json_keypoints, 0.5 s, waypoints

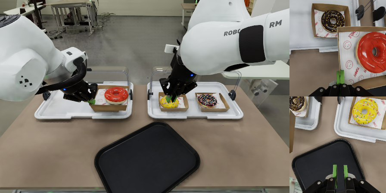R 413 -106 198, 17 20 -96, 21 -96 -16, 16. L 428 190 169, 34 -26 -90, -1 -96 28, 2. Camera -44 -3 566, 78 -1 -62, -1 -100 1
{"right": {"points": [392.7, -130.2, 313.3, 409.6, -88.8, 200.5, 417.0, -123.4, 194.6]}, "left": {"points": [387.0, 221.6, 277.0, 428.1, 179.2, 172.0, 428.3, 200.6, 165.8]}}

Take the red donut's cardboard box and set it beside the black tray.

{"right": {"points": [390.4, -114.3, 329.5, 402.4, -71.4, 216.6, 406.4, -106.3, 209.5]}, "left": {"points": [377.8, 167.8, 280.8, 417.1, 125.6, 175.1, 417.5, 145.3, 169.4]}}
